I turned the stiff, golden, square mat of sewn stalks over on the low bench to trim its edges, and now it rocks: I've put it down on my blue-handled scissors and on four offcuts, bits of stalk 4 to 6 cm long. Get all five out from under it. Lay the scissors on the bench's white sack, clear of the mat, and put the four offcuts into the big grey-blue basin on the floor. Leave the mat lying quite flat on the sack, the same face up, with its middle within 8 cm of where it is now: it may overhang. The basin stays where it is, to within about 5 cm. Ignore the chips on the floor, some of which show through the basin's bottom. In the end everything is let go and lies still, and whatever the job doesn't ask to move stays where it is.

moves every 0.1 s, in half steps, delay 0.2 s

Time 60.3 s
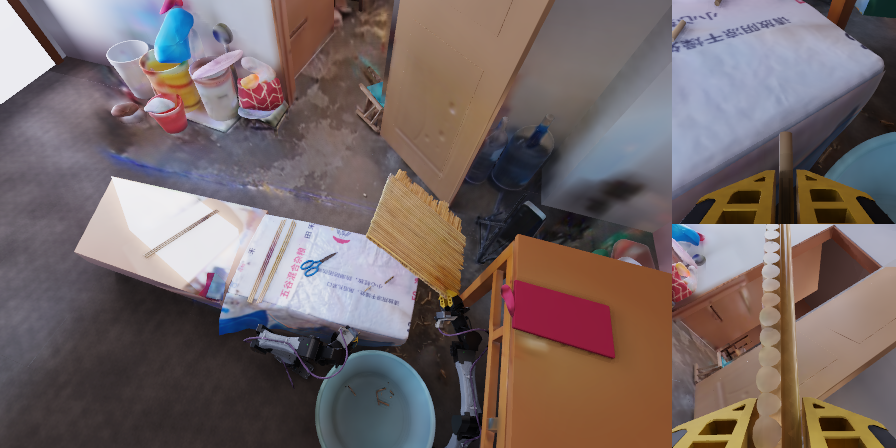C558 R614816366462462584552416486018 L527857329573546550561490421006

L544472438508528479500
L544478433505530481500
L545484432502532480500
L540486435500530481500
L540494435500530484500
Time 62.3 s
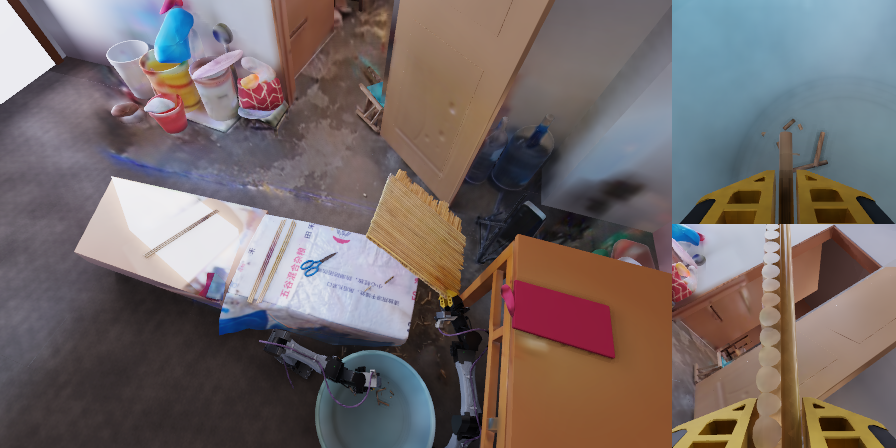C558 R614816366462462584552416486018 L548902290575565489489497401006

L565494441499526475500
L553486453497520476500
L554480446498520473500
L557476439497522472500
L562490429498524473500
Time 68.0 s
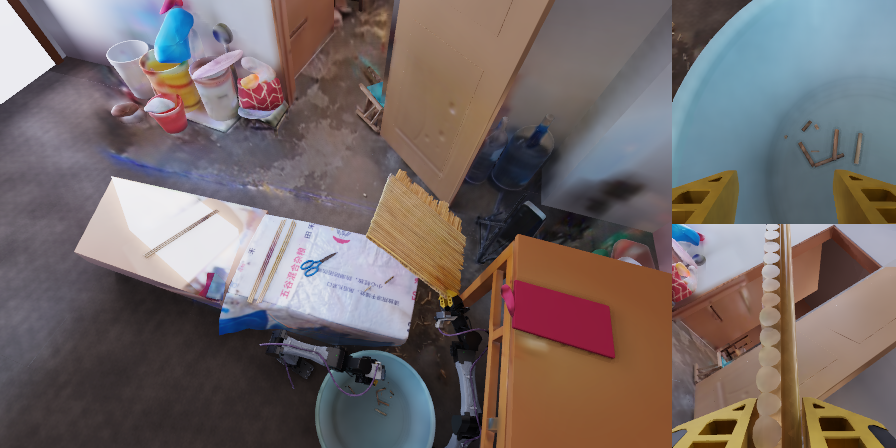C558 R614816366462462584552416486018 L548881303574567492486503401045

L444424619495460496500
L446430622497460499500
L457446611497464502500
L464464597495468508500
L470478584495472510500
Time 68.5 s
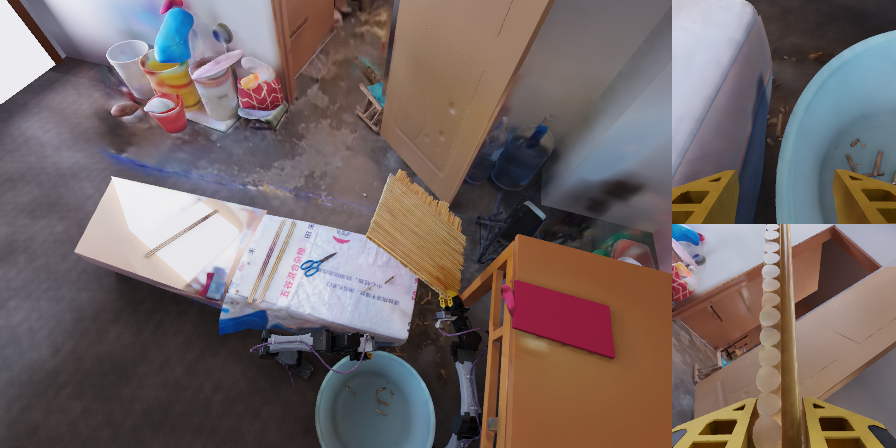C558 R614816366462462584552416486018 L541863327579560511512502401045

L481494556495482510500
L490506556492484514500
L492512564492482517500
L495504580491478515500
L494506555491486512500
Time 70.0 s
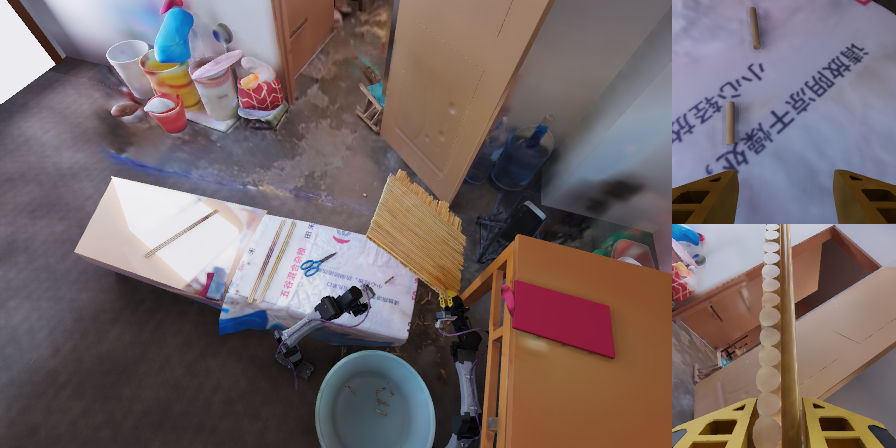C558 R614816366462462584552416486018 L538854374561568541554502416045

L496518528489496505500
L497520523490498504500
L500520519490500504500
L500520516490500504500
L502518515490500504500
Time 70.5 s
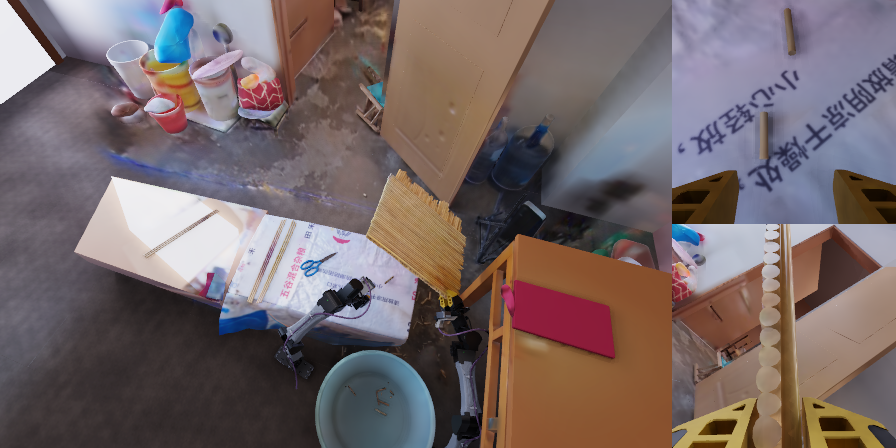C558 R614816366462462584552416486018 L538855380558570543558502418045

L502516515490500504500
L500518516490500504500
L500520512490500504500
L499522506490500504500
L500522500490502504500
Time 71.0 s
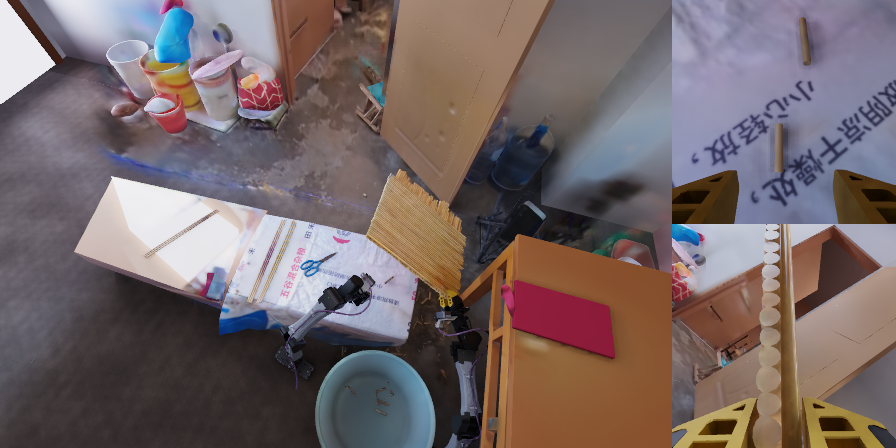C558 R614816366462462584552416486018 L538854384557569545560502420045

L500520500490502504500
L500520500490502504500
L500520500490502504500
L501518497490502504500
L501514497492502502500
L500506496
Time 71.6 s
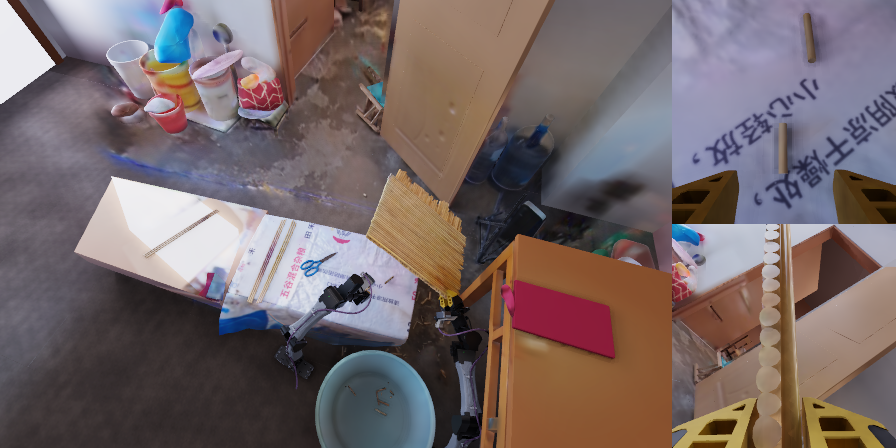C558 R614816366462462584552416486018 L538856384556571543560501420045

hold
hold
hold
hold
hold
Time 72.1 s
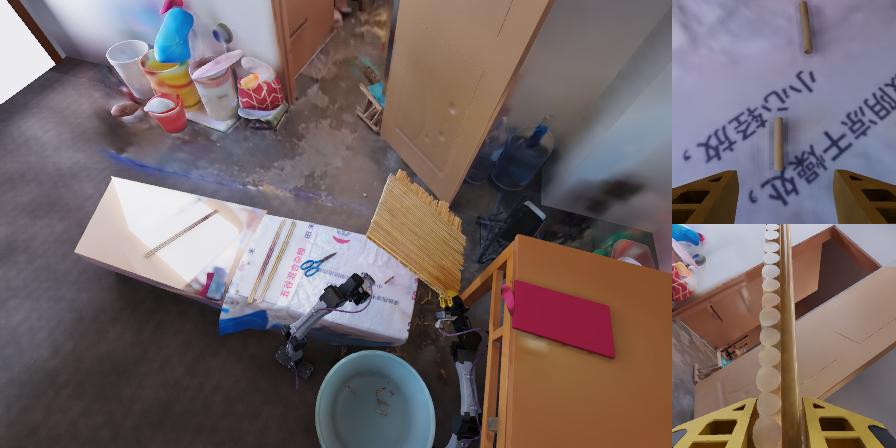C558 R614816366462462584552416486018 L538857384556572540559500419045

L512514512
L520526521
L526534527
L528542527
L525540522502498499500
L522534517
L519524516
L515512512504498495500
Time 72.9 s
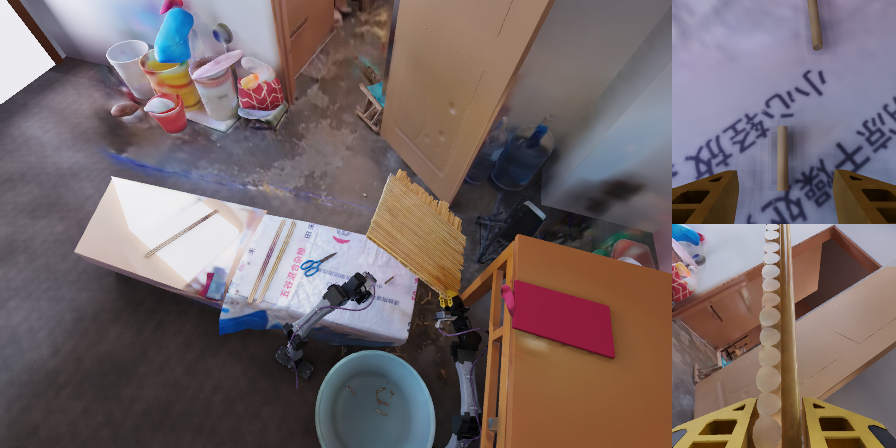C558 R614816366462462584552416486018 L541864387554574540559500420045

L513508511506498494500
L510512508504498495500
L509518506
L506512506504498495500
L504504502504498495500
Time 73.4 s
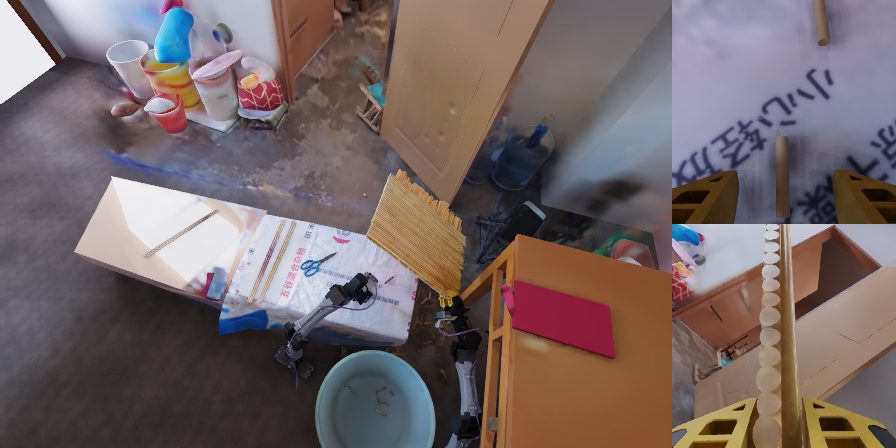C558 R614816366462462584552416486018 L542868388554574540559500419045

L497504499
L495504496502498499495
L494504494502498499495
L492504495500498500490
L491504494500498500490
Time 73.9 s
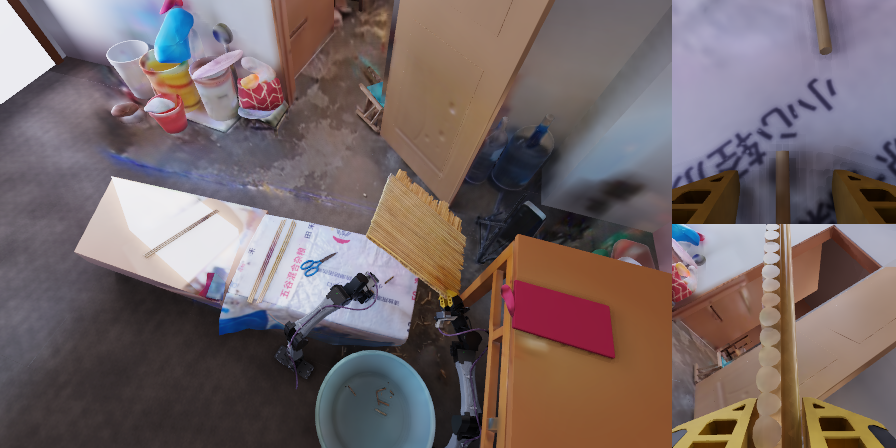C558 R614816366462462584552416486018 L544868389556572541559500420041

L491504494501498502490
L492504495499498503490
L495504496499500503490
L495504496499500503490
L497504495498500501490
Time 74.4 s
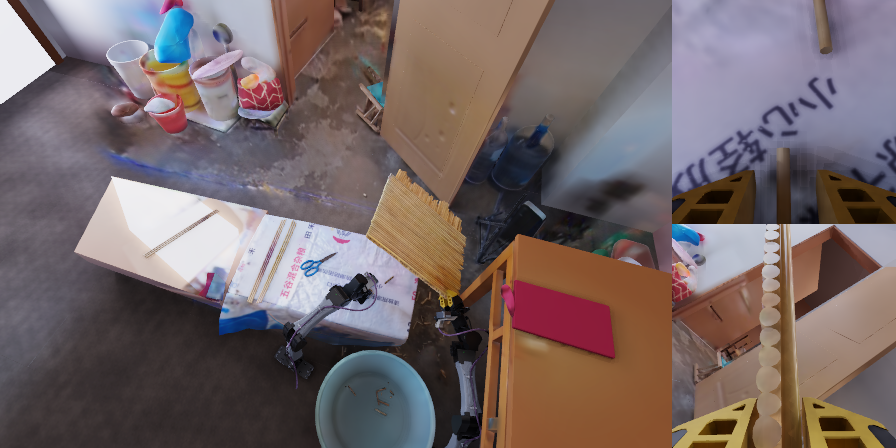C558 R614816366462462584552416486018 L543868389557571542560500420023

L498504497498500501490
L496504498498500501492
L499504498499500503494
L499504498499500503495
L499504498498500501495
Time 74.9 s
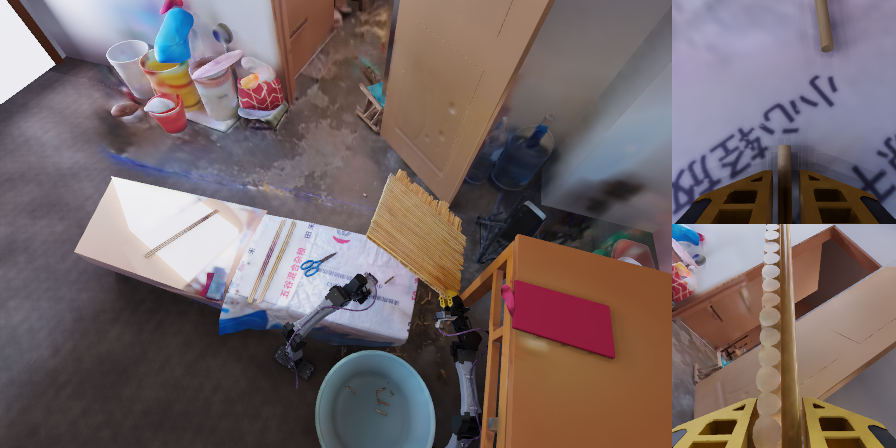C558 R614816366462462584552416486018 L543868389556571542560500420007

L498504501498500501495
L499504498498500501495
L499504498498500501505
L499504498
hold
hold
hold
hold
L499504498
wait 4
L490478492503502498500
L482454485508502490500
L471420464514502484500
L465388446520504476500
L483382433524508471500
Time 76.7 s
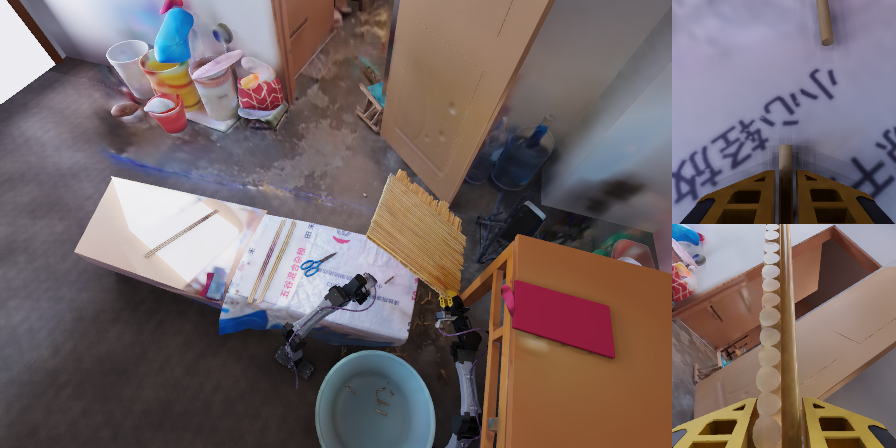C558 R614816366462462584552416486018 L540868386555573541560499420006

L501394425525512473500
L514420423523512476500
L518444456517506482500
L519452458516504483500
L520448452516506481500
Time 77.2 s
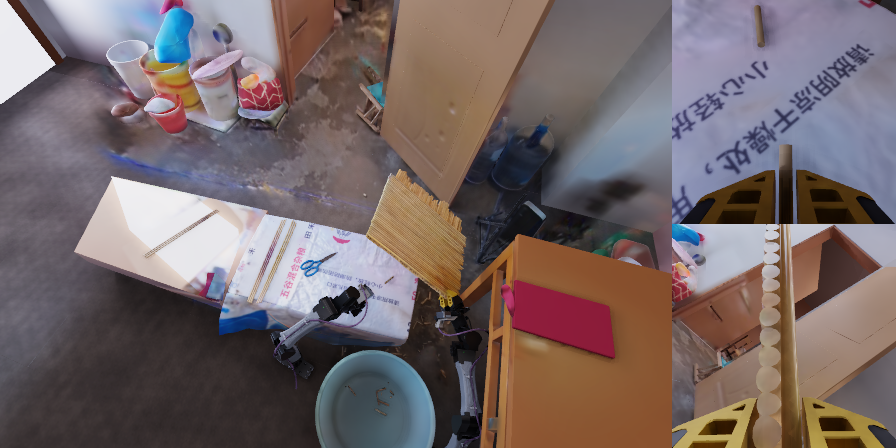C558 R614816366462462584552416486018 L538856368565565539551500414006

L521446435518508480500
L518440449517508478500
L517438455518506475500
L519444451515508474500
L522448437515512474500
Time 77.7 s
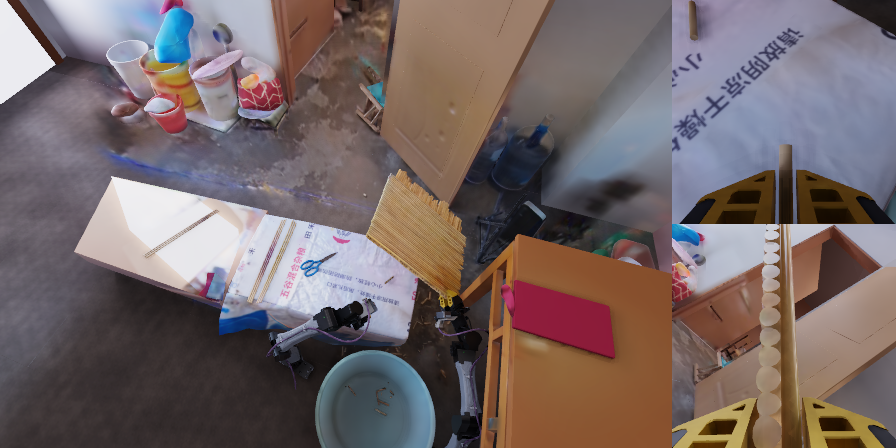C558 R614816366462462584552416486018 L540856355568565534543502410006

L524442450514510473500
L523440453512508469500
L525442449511510468500
L528446434511514468500
L527442448509510469500
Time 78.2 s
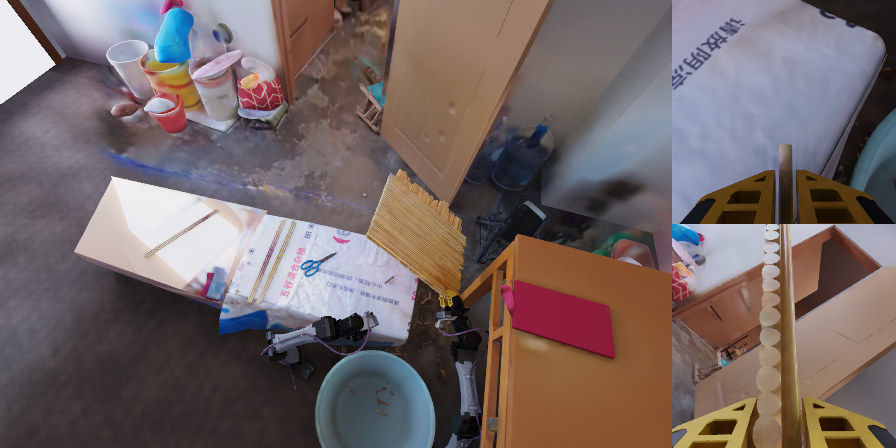C558 R614816366462462584552416486018 L541858341571565527532505405006

L529444452508508467500
L529448447505510466500
L531454432503514467500
L529446447503512467500
L532450452501510467500
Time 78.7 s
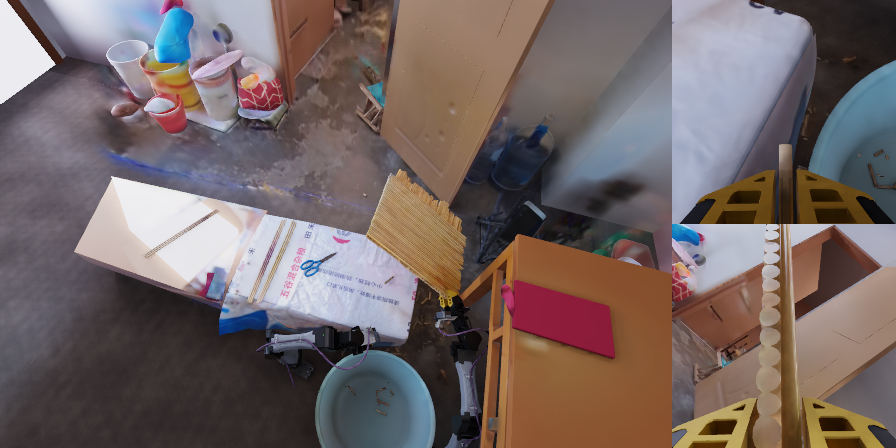C558 R614816366462462584552416486018 L543861326575564517518506402006

L533458447501512467500
L535468431500516469500
L535458446499512468500
L537462454497508469500
L543472452496510470500
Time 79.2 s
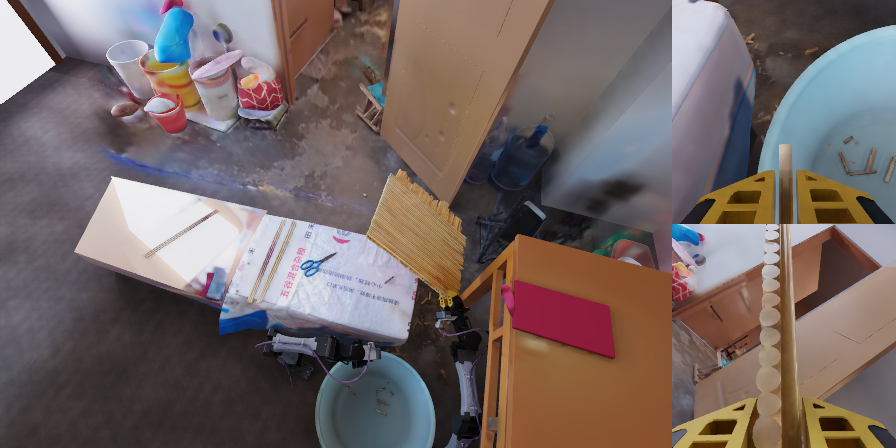C558 R614816366462462584552416486018 L545867312576564507504506400006

L545486440495514473500
L542476451495510473500
L549482449495510473500
L554492446493512474500
L557512437494514478500
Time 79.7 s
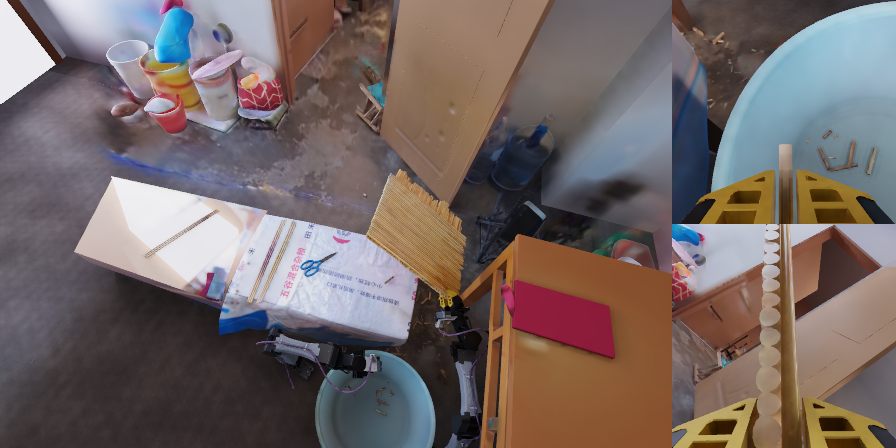C558 R614816366462462584552416486018 L546873304577564501496506400006

L556500449494512478500
L558500446492514479500
L559502440491516477500
L562516429489520478500
L554508439490518480500
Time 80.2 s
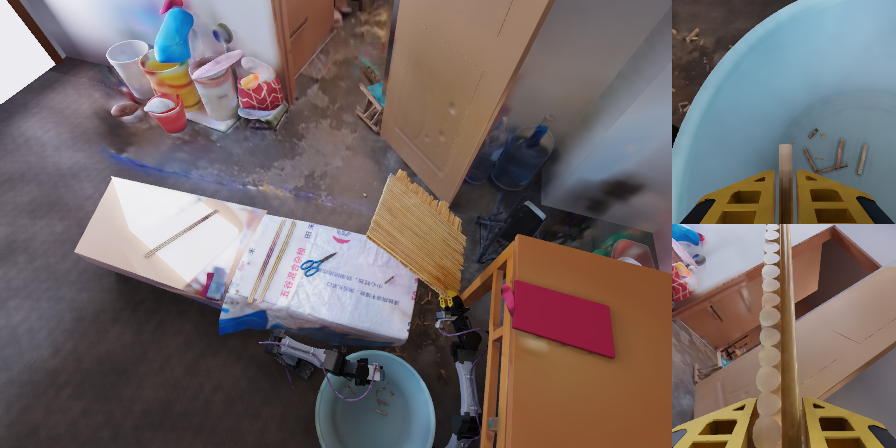C558 R614816366462462584552416486018 L550883296576565496490505401006

L556506438489518478500
L557502432490520476500
L560514421491524477500
L554506434492520479500
L553504430491520477500
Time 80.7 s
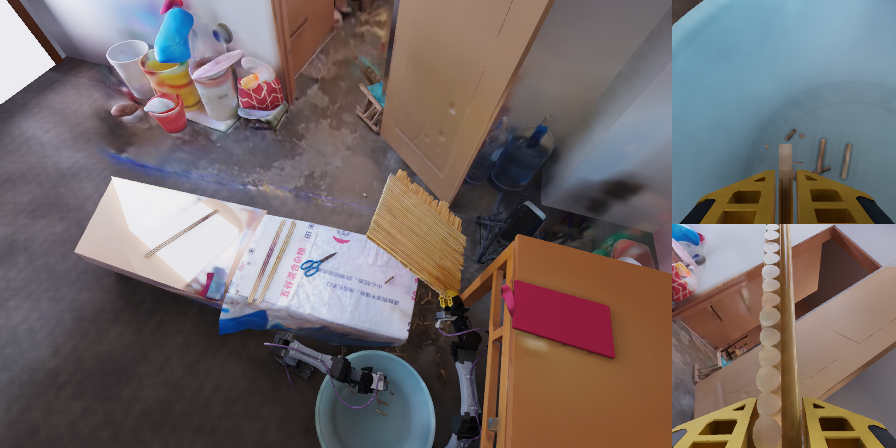C558 R614816366462462584552416486018 L554895287573567488481503402006

L553502425490522476500
L554512413490526476500
L549506428491522477500
L547504427490522476500
L546502422490524476500
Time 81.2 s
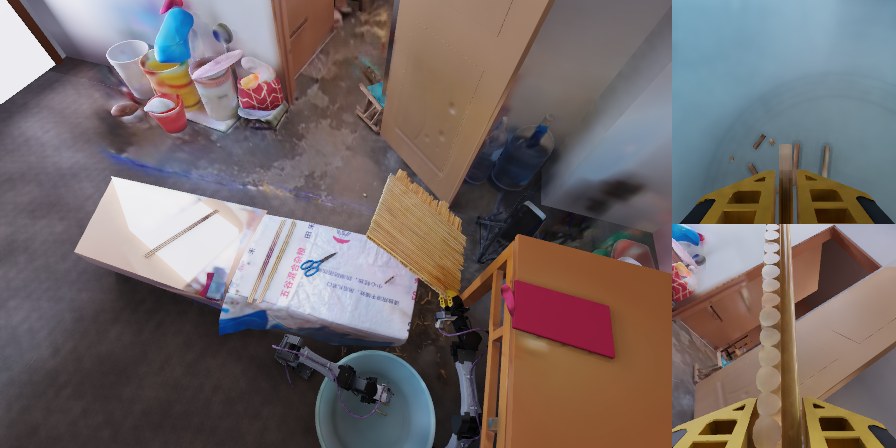C558 R614816366462462584552416486018 L557906277570568480471501404006

L546514411490526476500
L541506426491522477500
L536512429490522480500
L536514429490522480500
L535526420491522482500
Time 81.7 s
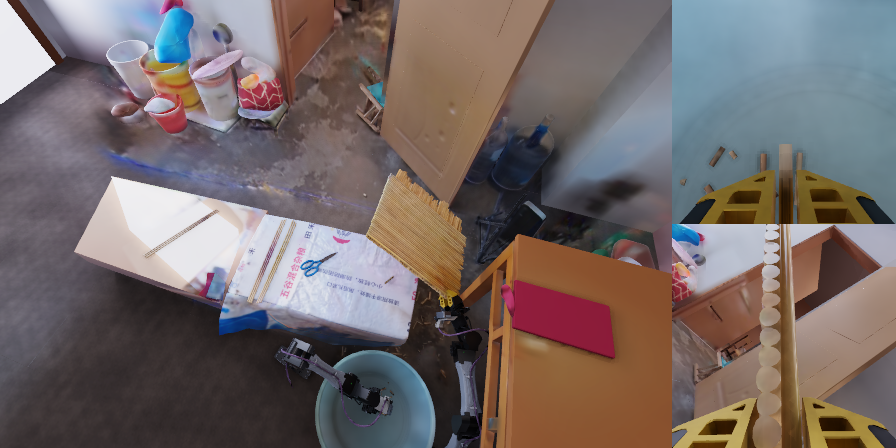C558 R614816366462462584552416486018 L558915268567568472461500408006

L530518430492520484500
L526524439494518487500
L526526447494516487500
L524534448496514490500
L520536452498514492500
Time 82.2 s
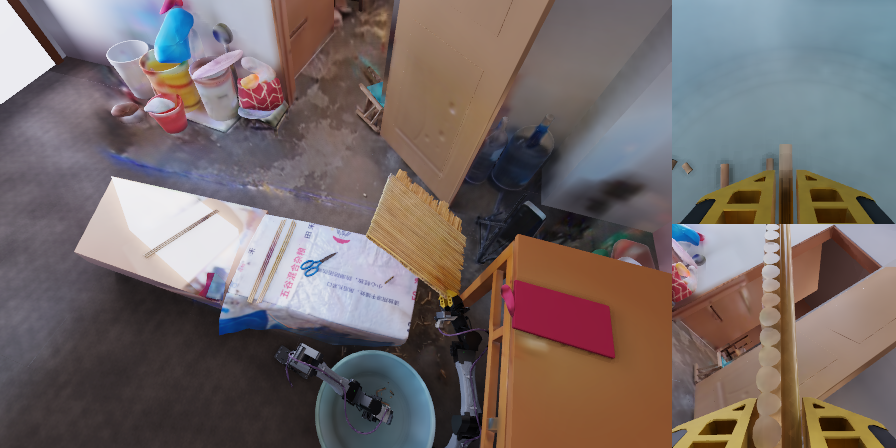C558 R614816366462462584552416486018 L559926260563571467454499411006

L522526459496512490500
L526512465494510487500
L527506467494508487500
L527496467492508486500
L527496467492508486500
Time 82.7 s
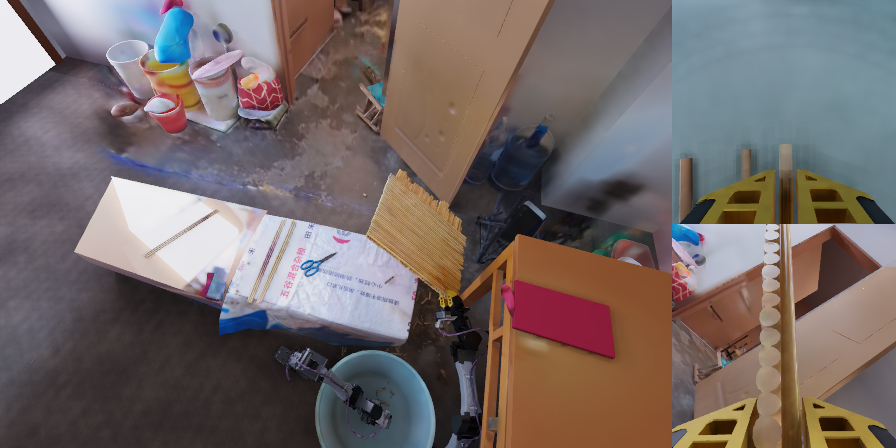C558 R614816366462462584552416486018 L557937258557576468452500412006

L528494469492508486500
L528496469493508485500
L526498470494508487500
L526498470494508487500
L527498472493508485500
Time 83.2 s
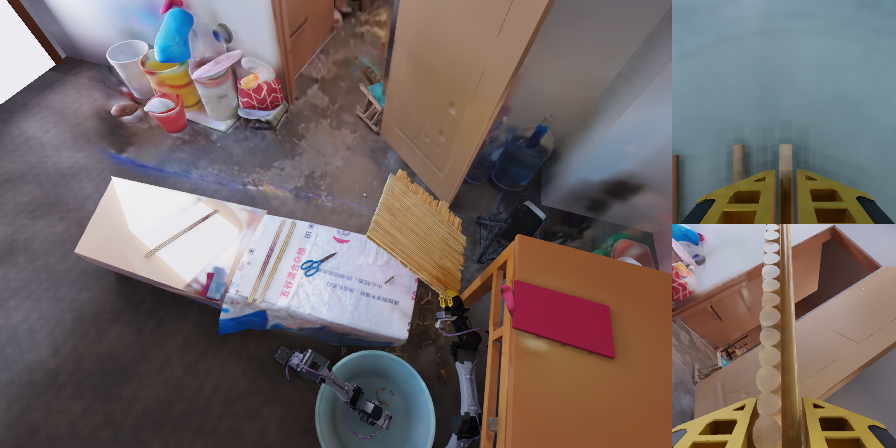C558 R614816366462462584552416486018 L556940258555578469451499413006

L529492471493508485500
L529488471492506484500
L529484471492506484500
L531484470492506484500
L530484472492506484520
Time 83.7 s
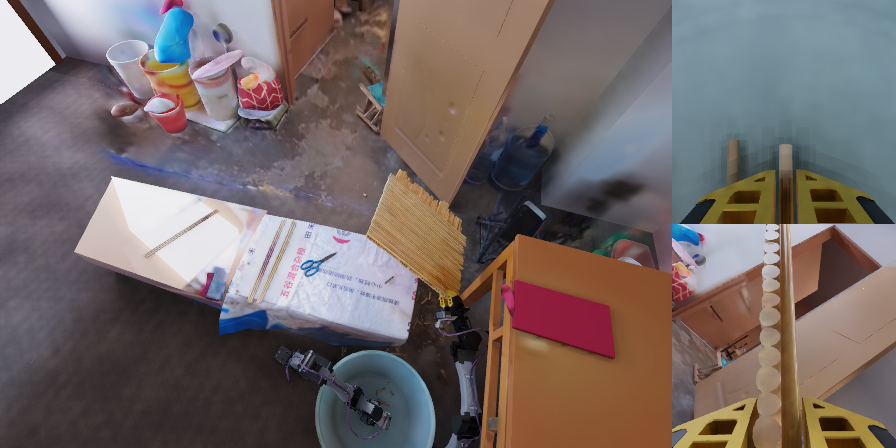C558 R614816366462462584552416486018 L556942257554578469451500413006

L530482472492506484520
L528480473491506485513
L528476476491504485500
L525474480492504486500
L519478486494502490500
